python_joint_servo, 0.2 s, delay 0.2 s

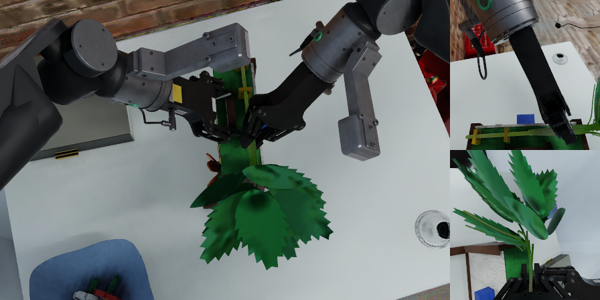R joints 88 52 -99 -84 28 -57 63, 376 -88 243, -28 70 -66, 27 72 64, 9. L joints -92 27 103 -81 -57 22 -52, 433 -71 221, -13 -63 -76, -98 19 0, 52. Camera 157 14 980, 28 -8 -96, -28 -96 0
right.servo_j([1.538, 0.907, -1.720, -1.468, 0.481, -0.998, 1.106])
right.gripper.move(0.009)
left.servo_j([-1.610, 0.466, 1.797, -1.413, -0.994, 0.378, -0.908])
left.gripper.move(0.052)

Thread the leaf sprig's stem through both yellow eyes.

right.servo_j([1.556, 0.882, -1.755, -1.425, 0.494, -1.024, 1.096])
right.gripper.move(0.000)
left.gripper.move(0.035)
